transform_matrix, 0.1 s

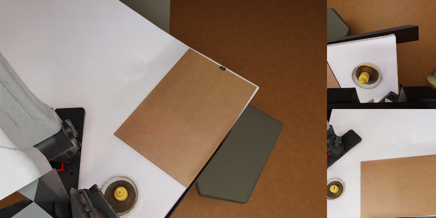R 83 -123 84, 7 8 -99, -79 -60 -10, 20. Camera 194 -181 536, 3 45 -89, 100 -6 1
matrix: 0.608 -0.791 0.066 0.083 -0.793 -0.603 0.083 -0.123 -0.026 -0.103 -0.994 0.084; gripper: 0.020

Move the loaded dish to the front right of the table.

matrix: 0.610 -0.789 0.071 0.085 -0.792 -0.606 0.074 -0.126 -0.016 -0.102 -0.995 0.088
